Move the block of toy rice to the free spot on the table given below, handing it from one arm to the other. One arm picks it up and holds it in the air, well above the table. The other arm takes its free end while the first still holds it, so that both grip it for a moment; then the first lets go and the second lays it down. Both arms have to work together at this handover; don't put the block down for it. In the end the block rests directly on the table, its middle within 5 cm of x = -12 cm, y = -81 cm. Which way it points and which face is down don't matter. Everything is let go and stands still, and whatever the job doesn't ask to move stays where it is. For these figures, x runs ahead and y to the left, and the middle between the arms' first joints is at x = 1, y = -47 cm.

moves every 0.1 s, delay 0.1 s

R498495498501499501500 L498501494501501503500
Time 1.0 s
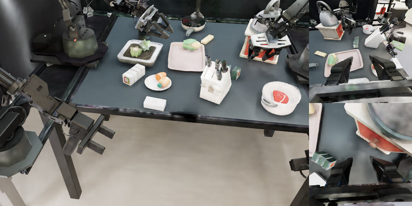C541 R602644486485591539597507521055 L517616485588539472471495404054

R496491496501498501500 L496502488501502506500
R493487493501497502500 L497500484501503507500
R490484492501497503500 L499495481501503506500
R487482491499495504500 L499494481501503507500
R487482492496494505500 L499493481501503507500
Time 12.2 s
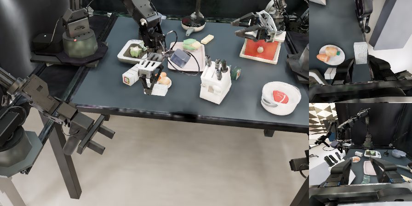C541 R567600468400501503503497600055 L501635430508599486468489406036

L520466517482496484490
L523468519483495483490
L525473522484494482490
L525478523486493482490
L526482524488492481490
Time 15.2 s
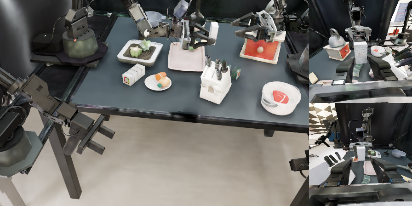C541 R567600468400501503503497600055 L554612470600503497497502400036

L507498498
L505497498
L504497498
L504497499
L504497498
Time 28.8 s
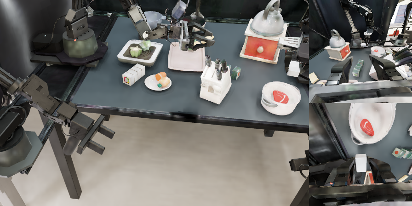C541 R621634446500600501405500532035 L553612470600501498498502400053

R499505499
R498511498
R498515498
R501517500
R502517501
R503516502
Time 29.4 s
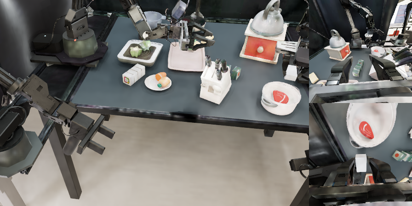C541 R619638445499600500405499532035 L553612470600501498498502400053

R504515503
R504513502
R503512502
R504512503
R504511503
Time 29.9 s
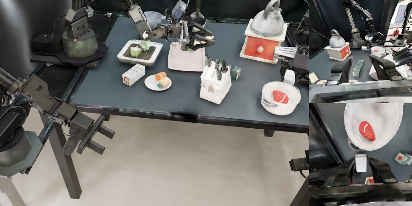C541 R619642444499600500405499531035 L553612470600501498498502400053

R504510503
R504510503
R504508503
R504508503
R504508504
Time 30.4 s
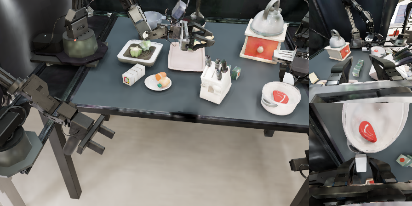C541 R619645444499600500405499531035 L553612470600501498498502400053

R505507504
R504507503
R504507503
R504507504
R505507504
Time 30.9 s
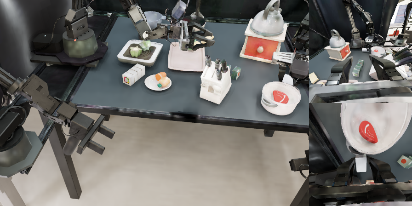C541 R619647444499600500405499531035 L553612470600501498498502400053

R505507504
R504507504
R504507503
R505507504
R504507504
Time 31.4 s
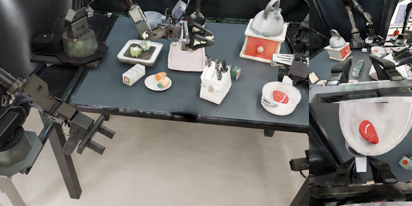C541 R619649444499600500405499531035 L553612470600501498498502400053

R504506504
R504504504
R505504504
R505503504
R505503504
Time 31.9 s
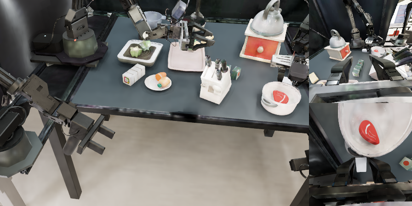C541 R619650444499600500405499531035 L553612470600501498498502400053

R504502503
R501501502
hold
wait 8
R500500500500500500520
R500500499500500500520
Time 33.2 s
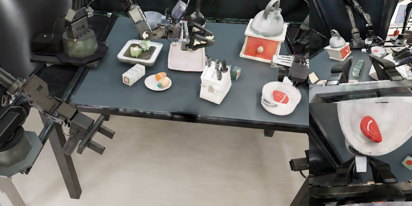C541 R620650445500600501405500531036 L553612470600501498498502400053

R500500499500500500517
hold
hold
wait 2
R500494500
R500488500
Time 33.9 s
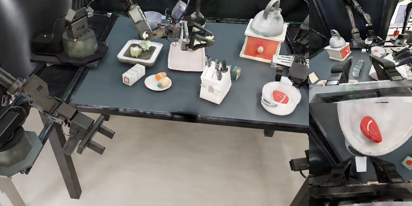C541 R620650445500600501405500531053 L553612470600501498498502400053

R499484499
R497482497
R496481497
R497481497
R497480497
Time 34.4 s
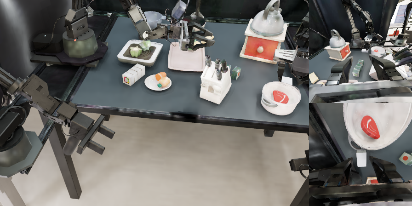C541 R621644446501600502405500532053 L553612470600501498498502400053

R496480497
R496480496
R497480496
R497479496
R497486496
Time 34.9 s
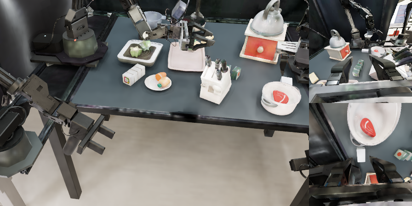C541 R621637446501600502405500532053 L553612470600501498498502400053

R497492496
R497496496
R497495496
R497496496
R497496496
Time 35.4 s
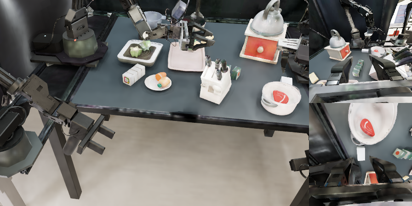C541 R621635446501600502405500532053 L553612470600501498498502400053

R498498497
hold
hold
hold
hold
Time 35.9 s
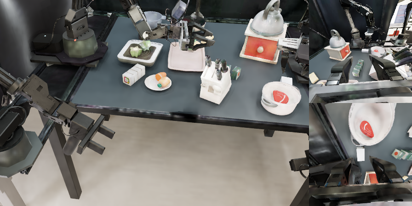C541 R620634445500600501405500532053 L553612470600501498498502400053

hold
hold
hold
hold
hold
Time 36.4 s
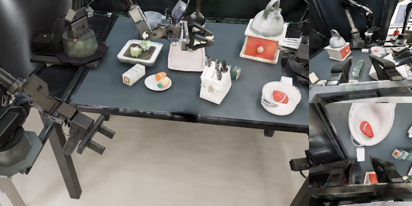C541 R620634445500600501405500532053 L553612470600501498498502400053

hold
hold
hold
hold
hold
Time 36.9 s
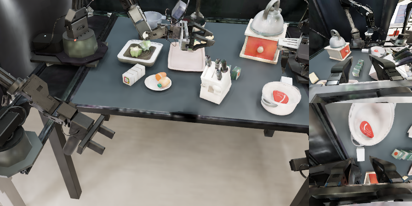C541 R620634445500600501405500532053 L553612470600501498498502400053

done
